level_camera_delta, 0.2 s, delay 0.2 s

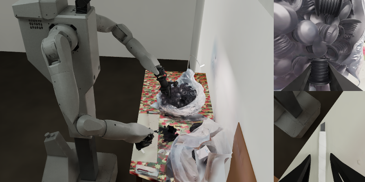R 17 1367 1342, -24 88 41, 86 0 50, 37. L 244 1246 1762, 38 91 -13, -36 2 -93, 31. Base. Camera 1382, 0 56 83, 100 0 0

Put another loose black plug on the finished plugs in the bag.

R501499502500500499501 L500500500500500500469 B500500500
